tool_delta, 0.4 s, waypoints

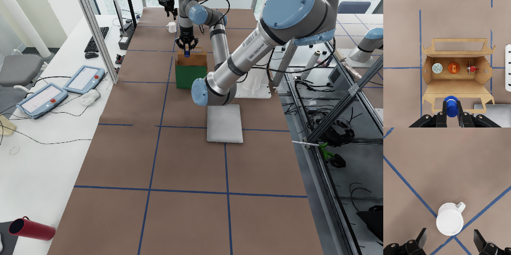R -188 898 1865, 0 100 -1, -70 1 72, 88. L -31 714 1067, 0 100 0, 100 0 -6, 22. Camera 1013, 0 82 58, 100 1 0

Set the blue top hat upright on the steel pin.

L562523507500500500478
